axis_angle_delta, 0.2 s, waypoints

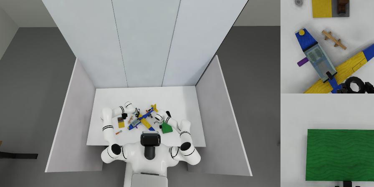R 304 -129 51, 2 -9 -100, -98 -21 0, 30. L 403 95 143, 19 -18 -97, 97 19 15, 44. Camera -90 41 1522, 46 2 -89, 0 -100 -2

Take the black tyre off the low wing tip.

right position: 0.0 0.0 0.0; rotation: -0.58 -0.13 -0.80 0.1; gripper: 3.2
left position: -2.4 -0.2 1.2; rotation: -0.12 0.48 0.87 11.5; gripper: 0.0
